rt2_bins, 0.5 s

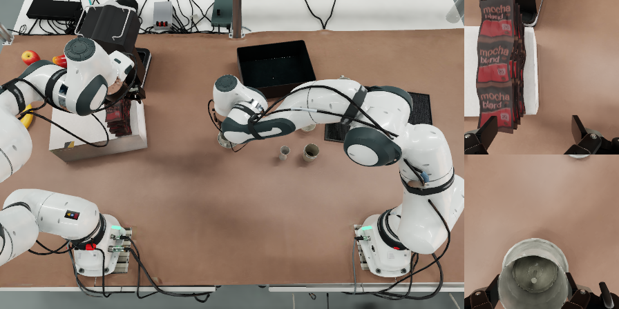R 381 46 73, 1 0 -100, -76 -65 0, 76. L 390 391 298, 22 4 -98, 16 -99 0, 89. Camera -191 18 1187, 40 1 -92, 0 -100 -1

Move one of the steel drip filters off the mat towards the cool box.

0 128 130 127 128 128 128 151 128 128 129 128 128 128 2
